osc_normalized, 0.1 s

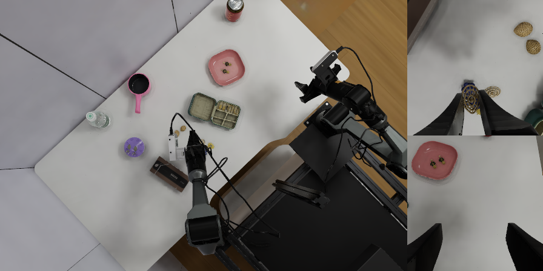R 172 -305 230, 63 0 -78, -1 -100 -1, 68. L 249 139 71, 4 -2 -100, 80 -60 4, 18. Camera 216 134 1436, 4 -5 -100, -69 -72 0

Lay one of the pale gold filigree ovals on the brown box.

[0.000, 0.000, 0.000, 0.000, 0.000, 0.000, -0.30, 0.047, 0.163, -0.004, 0.034, -0.048, -0.189, 0.76]
